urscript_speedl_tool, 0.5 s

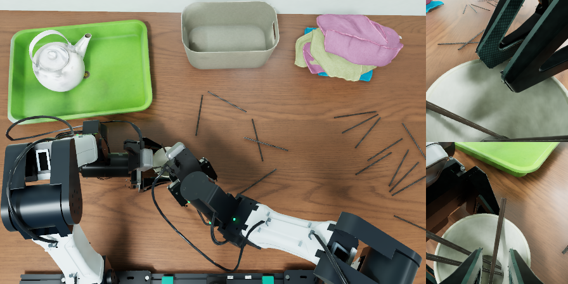R -62 797 225, -55 49 68, 76 -5 65, 18. L -81 840 230, 97 23 7, 7 0 -100, 67. Camera 904, 3 94 33, 100 -3 0

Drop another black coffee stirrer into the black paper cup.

speedl(in_tool([-0.022, 0.098, -0.051, 0.21, -0.62, -0.30]), a=5) # right
rq_move(204) # right
speedl(in_tool([0.000, 0.000, 0.000, 0.00, 0.00, 0.00]), a=5) # left
rq_move(72) # left
